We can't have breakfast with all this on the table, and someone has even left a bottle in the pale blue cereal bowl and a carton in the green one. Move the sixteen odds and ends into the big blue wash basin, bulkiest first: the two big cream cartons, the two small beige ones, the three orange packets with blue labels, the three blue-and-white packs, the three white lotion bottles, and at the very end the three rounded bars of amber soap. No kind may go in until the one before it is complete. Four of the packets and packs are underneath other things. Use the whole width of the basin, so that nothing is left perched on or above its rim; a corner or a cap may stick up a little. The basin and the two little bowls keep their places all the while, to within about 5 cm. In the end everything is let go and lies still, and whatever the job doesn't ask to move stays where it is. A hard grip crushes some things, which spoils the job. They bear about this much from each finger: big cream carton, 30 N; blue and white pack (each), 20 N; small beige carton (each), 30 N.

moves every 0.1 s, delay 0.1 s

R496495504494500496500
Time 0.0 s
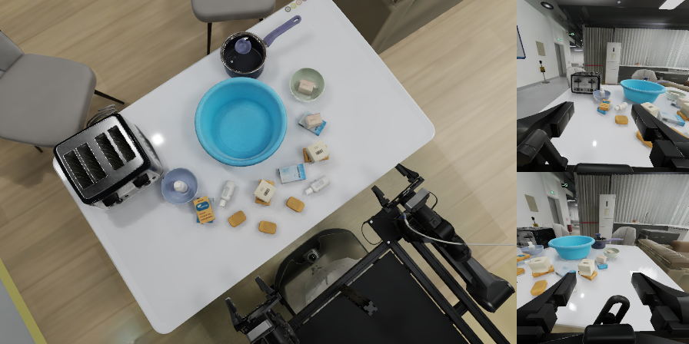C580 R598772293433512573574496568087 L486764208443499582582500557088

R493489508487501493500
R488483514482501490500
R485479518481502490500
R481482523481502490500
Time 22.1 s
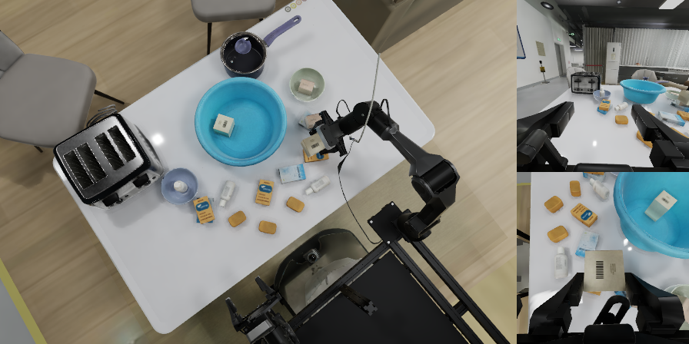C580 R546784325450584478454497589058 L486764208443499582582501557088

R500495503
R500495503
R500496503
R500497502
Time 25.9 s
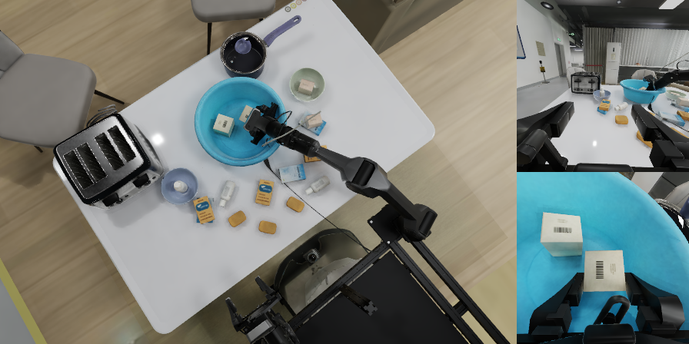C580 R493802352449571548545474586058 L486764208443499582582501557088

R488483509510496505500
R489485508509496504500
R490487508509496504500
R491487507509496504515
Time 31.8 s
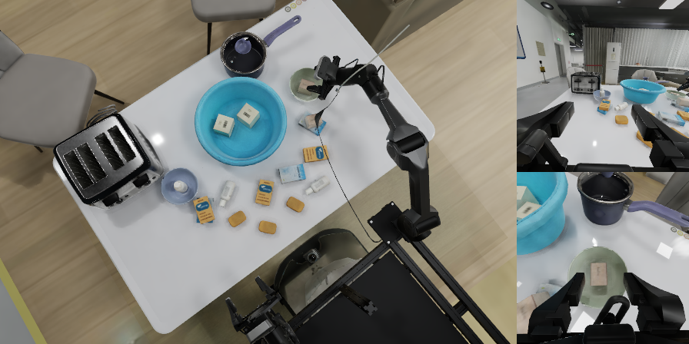C580 R546792384441576525533495594059 L486764208443499582582501557088

R496507492494498503500
R497506493495498502500
R498505495497498501500
R499502498
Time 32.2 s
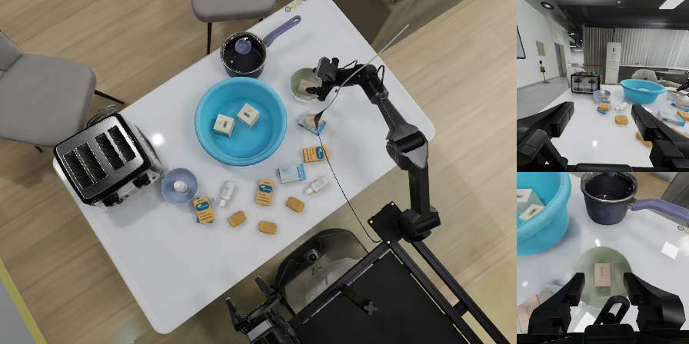C580 R545793383439576521532499595059 L486764208443499582582501557088

hold
hold
hold
hold
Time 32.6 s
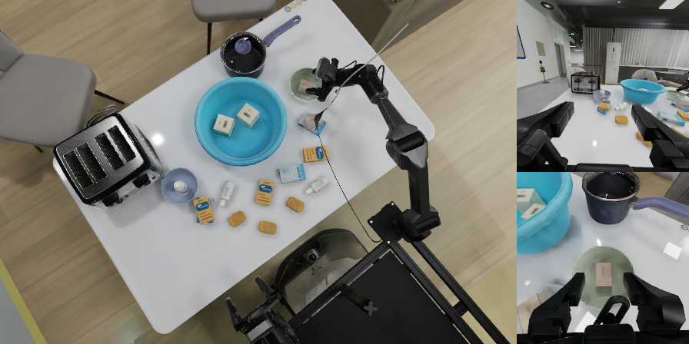C580 R545794383438576520531500595059 L486764208443499582582501557088

hold
R497508502
R495518504500501500500
R492524505
R490526506
R490521504501500501495
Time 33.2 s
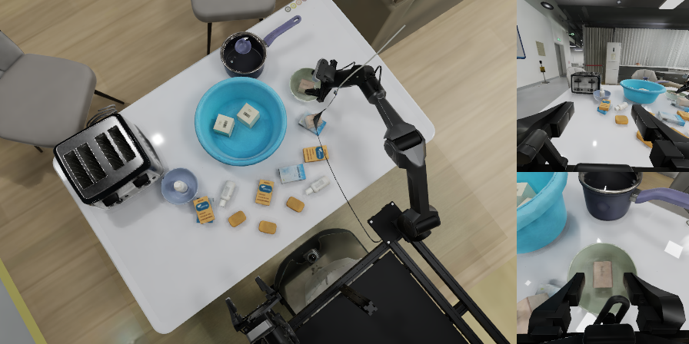C580 R545799384439577519532501595059 L486764208443499582582501557088

R491513503501500501495
R492505501502500501490
R494501501502500500492
R495500501502500500490
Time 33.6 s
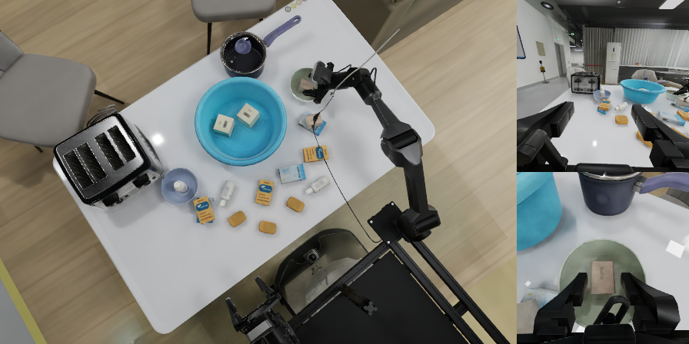C580 R543804384438576519532502595050 L486764208443499582582501557088

R496500500501500500490
R496500500501500500490
R496499500501500500490
R496499500501500500490
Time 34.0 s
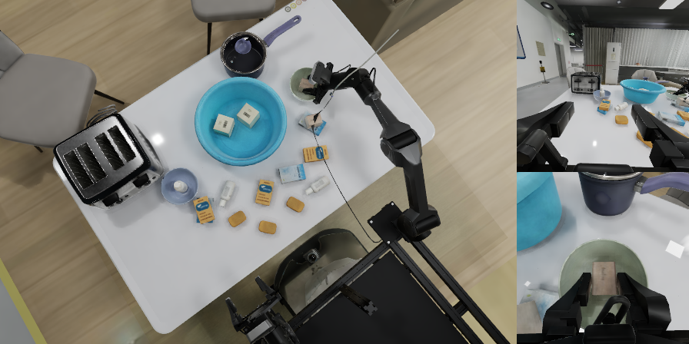C580 R543805384438576519532501595038 L486764208443499582582501557088

R497499500501500500495
R498499500501500500495
R499486500502500500495
R500474500502500501505
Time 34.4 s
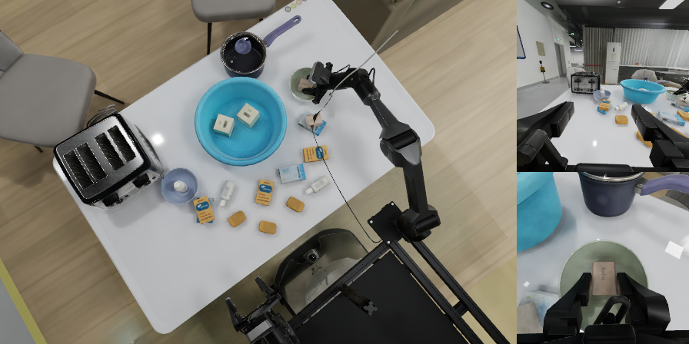C580 R542805384438576520531501595037 L486764208443499582582501557088

R500465499
R500458497501500500500
R494456490500501499500
R488458484500502497500
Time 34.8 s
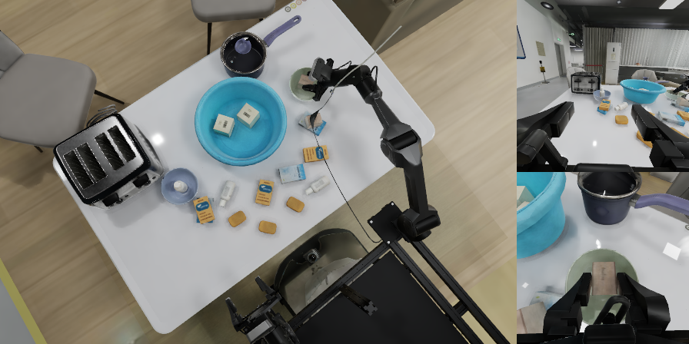C580 R541797385438575521532500595037 L486764208443499582582501557088

R489470485
R494482491
R500490496
R505494501
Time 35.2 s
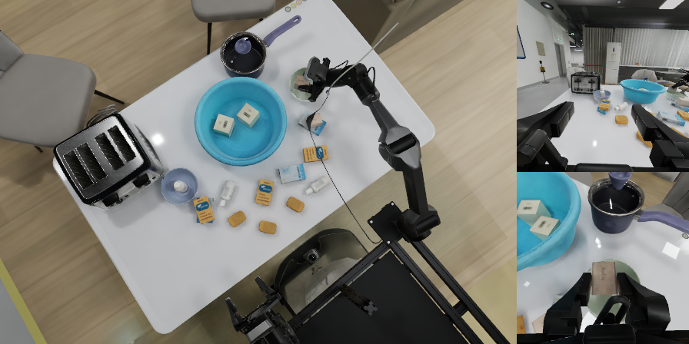C580 R537789380440577521532499595037 L486764208443499582582501557088

R505494502
R505493502
R504494502
R504496501
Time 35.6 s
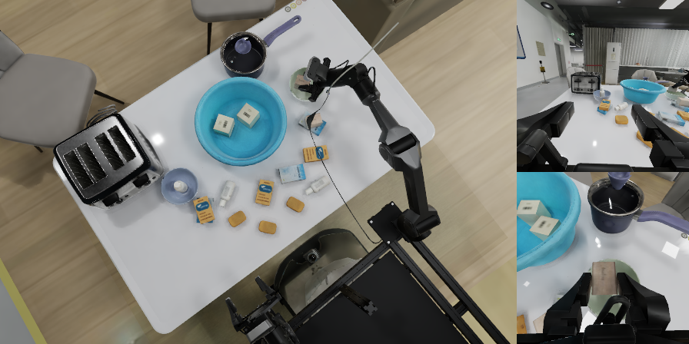C580 R537789380440577521532499595037 L486764208443499582582501557088

R502497501
R501499501
hold
R500502500
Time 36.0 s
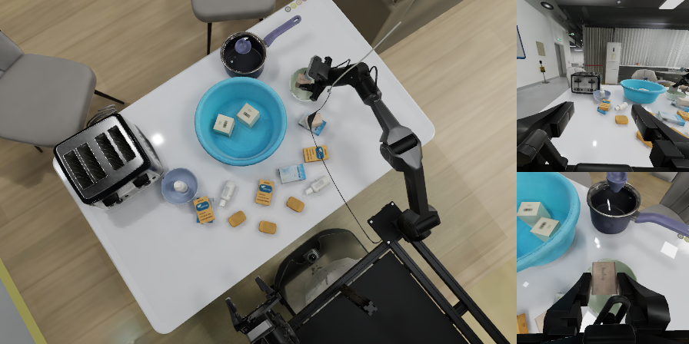C580 R538787381440577522533499594037 L486764208443499582582501557088

R500502500
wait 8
L497494505493500497495
L494489510486501493495
L491482515482501491490
L489472519482501492490
R492490494501502500500 L487474523482501491493
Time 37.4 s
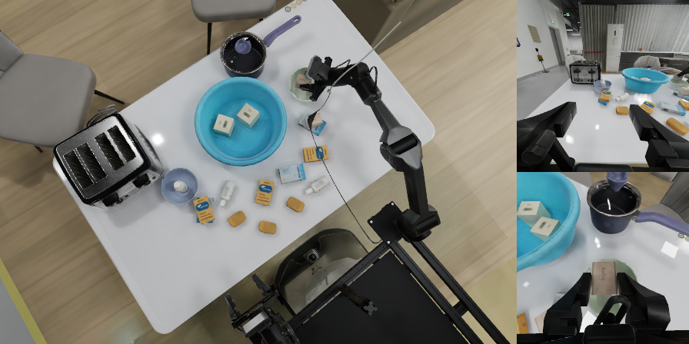C580 R538787381440577522533499594037 L484764211443518580582503557078

R484479486502503499500 L485477527482502491500
R479469480503504499500 L486482526485502492500
R473462475504503500500 L486484525487502493500
R473461475504503500500 L487486524488502494500
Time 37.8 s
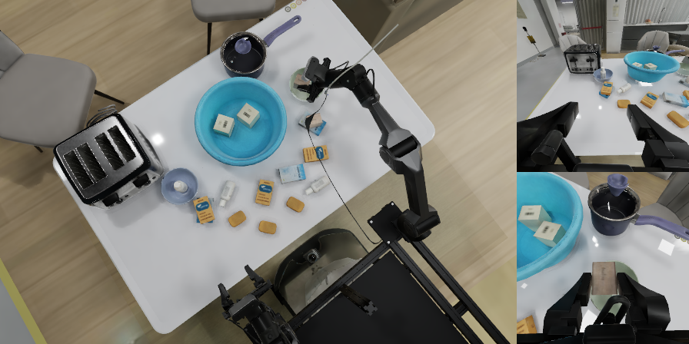C580 R535782377443578525536497593037 L479761218447542574583507555074

R482473483503503500500 L491486517493502496500
R482476482503503499500 L495487518495503497500
R479475479504503499500 L498489522495505497500
R476471476504504498500 L499490527494506496500
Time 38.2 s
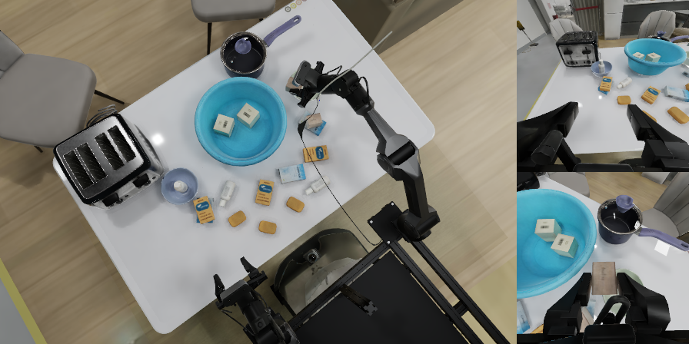C580 R528775371444578529539494592037 L476761224452554569585508552074

R480475481504503499500 L501488520496505498500
R478481479504503499500 L507494524496507498500
R475490477504504498500 L511501530495509498500
R473491476504505497500 L513504535495511498500
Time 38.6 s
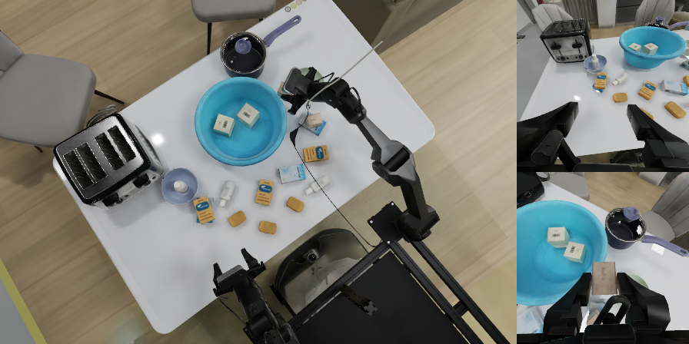C580 R520769363447578532541491591037 L477764231460563566589509545074

R469497474504505497500 L514504536495511498500
R469508475504505496500 L515502537497511499500
R470519477503506495500 L516501539498511499500
R479518486503505495500 L512495530500508500500
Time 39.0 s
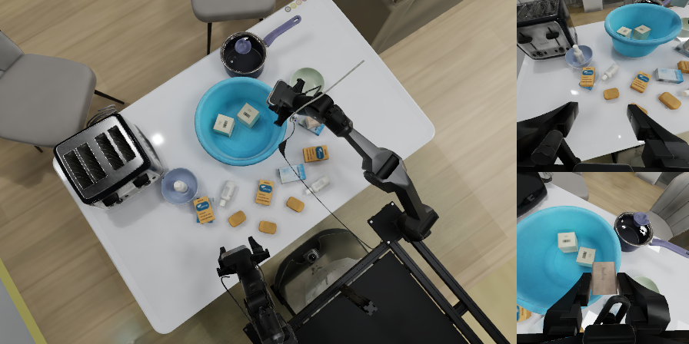C580 R510768353450579536545488589037 L481772241471572563594509534074

R482518487504505496500 L512495531500509500500
R482519486505505496500 L514497534499510499500
R480521485506506496500 L517499539498512499500
R482523487506505496500 L520500541498512498500
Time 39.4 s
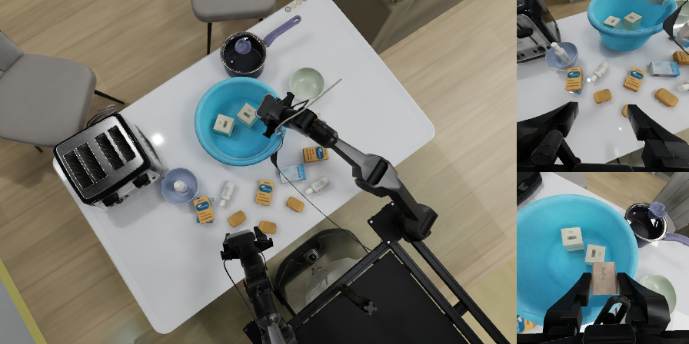C580 R504776346456582538548486586037 L485778250479577560597509523074

R485525490506504496500 L520500541498511498500
R489525494506503496500 L521500541498511498500
R494516500506502497500 L515493528500508499500
R496514504506502497500 L516492527500508498500
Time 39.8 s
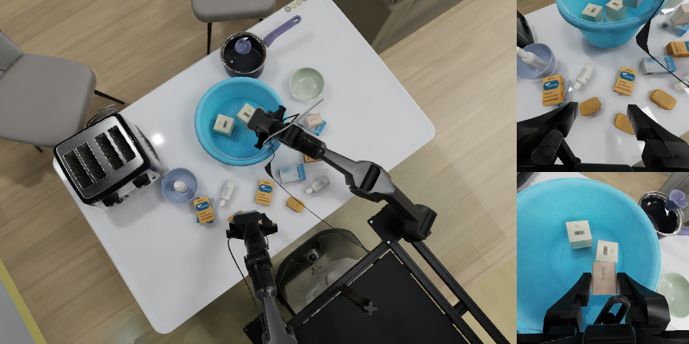C580 R499785340461583540551483585037 L490786262487582556599508511074

R496513505506502497500 L518494530498509498500
R496515505506502497500 L522497536497511497500
R496510505506501498500 L517491526499508498500
R496506506506500499500 L518490525499508497500
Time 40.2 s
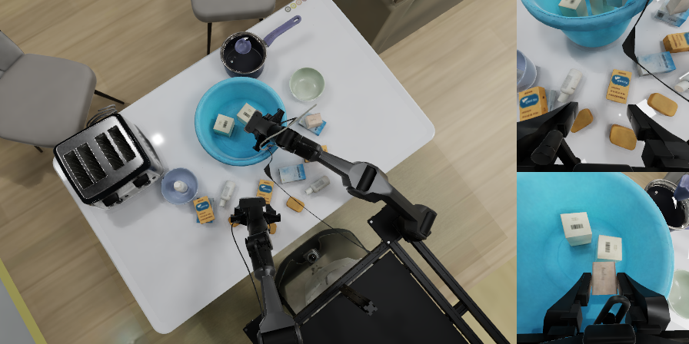C580 R499791340464584541552482583037 L494792271494586551600507501074

R496506507506499499500 L519490529499509497500
R497507508506499499500 L521491532498510497500
R498506508506500498500 L519487525499509497500
R499504508506500498500 L517485519499507497500
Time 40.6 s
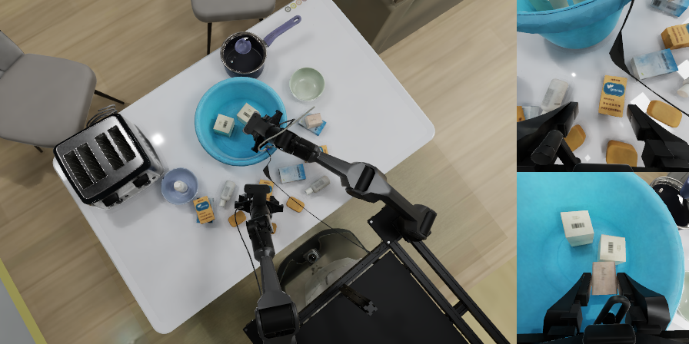C580 R498793340463583541552482583037 L497799280500589545600505492074

R499501508506500498500 L515484516500506497500
R499497508506500499500 L514483514500505497500
R499495507506500499500 L513481512501504497500
R499494507506500499500 L513477510501504497500
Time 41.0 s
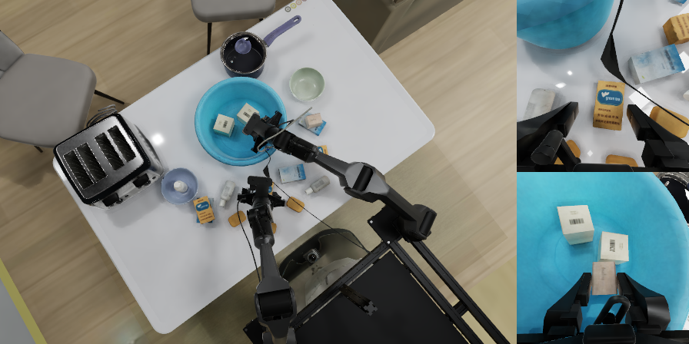C580 R498796340464584541552482583037 L500805284503591541599503487074

R499495507506500499500 L512475509502504497500
R500495507506500499500 L512473509502503497500
R501496507506500499500 L512472509502503498500
R500496507506500499500 L512472509502503498500
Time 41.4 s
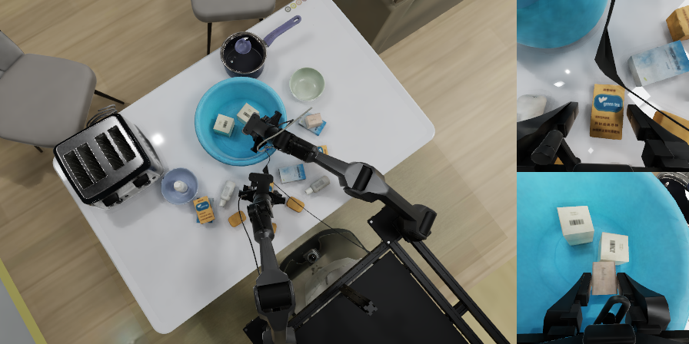C580 R497796340464584541552482583037 L501808286505592538599501484074

R500495507506499499500 L511471508503503498500
R500493507506499499515 L509469505503502498500
R500493506506499499515 L508466504504502498500
R500494505505499499509 L508465504504502498500
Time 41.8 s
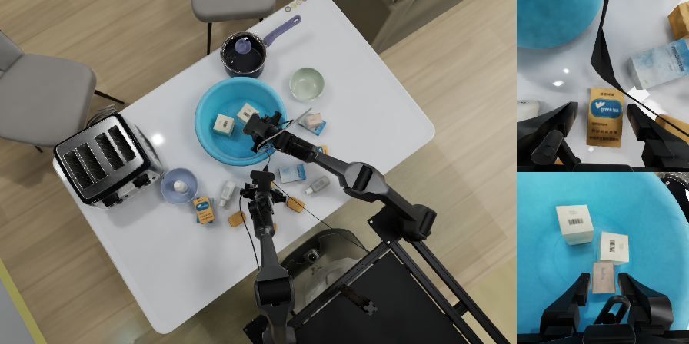C580 R497797341464583542552481583046 L502810287506593536599501483074

R500496504504500499500 L508464504504502498500
R500497501 L508464504504501498500
R499497500 L507467503504501498500
R499498499 L505474502504501499500
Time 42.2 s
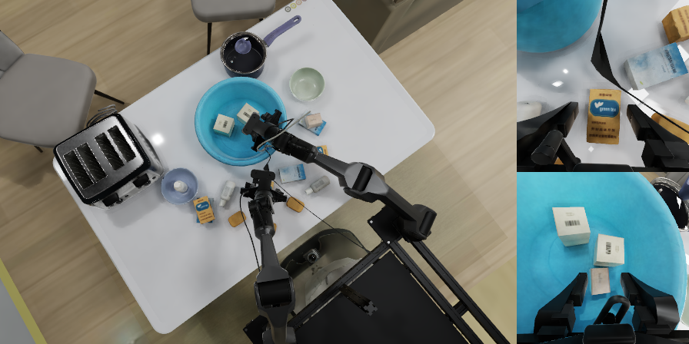C580 R498796342465582545552477582051 L503807288507593537598500482074

L503484501
L501494500
R501502500
hold
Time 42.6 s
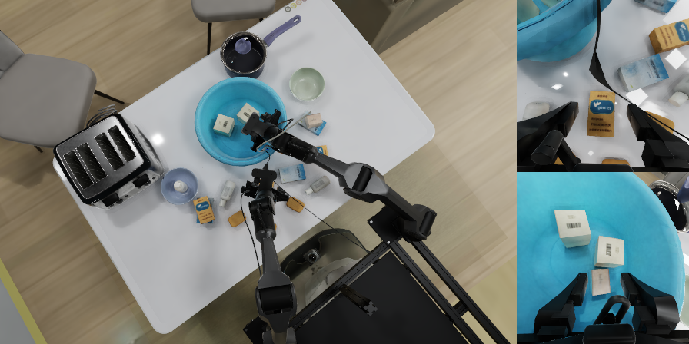C580 R497795342464582545552477582051 L504801288508592539598500481074

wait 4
R502491496
R504482492
R512468492498496500514
R519456493497492501514
